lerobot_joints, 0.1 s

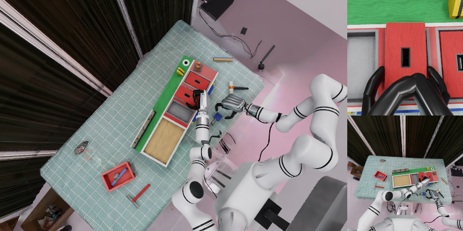R joints 12 -74 -1 -110 -67 61 -15, 270 -264 44, 6 73 -68, 100 -7 0, 52, tips -26 86 129, -44 127 153, -31 77 82, -45 76 74, -65 69 67. L joints -104 -121 -14 -49 34 35 93, 445 -213 108, 49 7 -87, 14 -99 1, 63, tips 24 85 130, 45 136 147, 39 79 96, 49 70 65, 58 73 48. Camera 351 26 1123, 10 -11 -99, -77 -63 -1
{"right_j1.pos": 11.9, "right_j2.pos": -73.6, "right_j3.pos": -1.1, "right_j4.pos": -110.1, "right_j5.pos": -66.6, "right_j6.pos": 61.2, "right_j7.pos": -15.4, "right_grip.pos": 51, "right_thumb_x.pos": -25.5, "right_thumb_y.pos": 86.2, "right_thumb_z.pos": 128.7, "right_index_x.pos": -43.7, "right_index_y.pos": 127.3, "right_index_z.pos": 153.0, "right_middle_x.pos": -30.6, "right_middle_y.pos": 76.6, "right_middle_z.pos": 82.2, "right_ring_x.pos": -44.6, "right_ring_y.pos": 76.2, "right_ring_z.pos": 73.8, "right_little_x.pos": -64.6, "right_little_y.pos": 69.5, "right_little_z.pos": 67.2, "left_j1.pos": -103.7, "left_j2.pos": -120.7, "left_j3.pos": -14.1, "left_j4.pos": -48.9, "left_j5.pos": 34.5, "left_j6.pos": 34.9, "left_j7.pos": 93.4, "left_grip.pos": 63, "left_thumb_x.pos": 24.4, "left_thumb_y.pos": 85.1, "left_thumb_z.pos": 129.9, "left_index_x.pos": 45.2, "left_index_y.pos": 136.5, "left_index_z.pos": 147.0, "left_middle_x.pos": 39.4, "left_middle_y.pos": 79.5, "left_middle_z.pos": 95.5, "left_ring_x.pos": 49.3, "left_ring_y.pos": 69.5, "left_ring_z.pos": 65.0, "left_little_x.pos": 58.3, "left_little_y.pos": 73.3, "left_little_z.pos": 48.3}

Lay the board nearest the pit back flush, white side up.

{"right_j1.pos": 11.8, "right_j2.pos": -73.6, "right_j3.pos": -1.1, "right_j4.pos": -110.1, "right_j5.pos": -66.9, "right_j6.pos": 61.5, "right_j7.pos": -15.4, "right_grip.pos": 57, "right_thumb_x.pos": -25.3, "right_thumb_y.pos": 86.8, "right_thumb_z.pos": 128.1, "right_index_x.pos": -43.7, "right_index_y.pos": 127.0, "right_index_z.pos": 152.9, "right_middle_x.pos": -30.6, "right_middle_y.pos": 76.6, "right_middle_z.pos": 82.2, "right_ring_x.pos": -44.6, "right_ring_y.pos": 76.2, "right_ring_z.pos": 73.8, "right_little_x.pos": -64.5, "right_little_y.pos": 69.5, "right_little_z.pos": 67.1, "left_j1.pos": -103.7, "left_j2.pos": -120.7, "left_j3.pos": -14.0, "left_j4.pos": -48.9, "left_j5.pos": 34.5, "left_j6.pos": 34.9, "left_j7.pos": 93.4, "left_grip.pos": 17, "left_thumb_x.pos": 24.4, "left_thumb_y.pos": 85.1, "left_thumb_z.pos": 129.9, "left_index_x.pos": 45.2, "left_index_y.pos": 136.4, "left_index_z.pos": 147.0, "left_middle_x.pos": 39.4, "left_middle_y.pos": 79.5, "left_middle_z.pos": 95.5, "left_ring_x.pos": 49.1, "left_ring_y.pos": 69.5, "left_ring_z.pos": 64.8, "left_little_x.pos": 58.3, "left_little_y.pos": 73.3, "left_little_z.pos": 48.3}
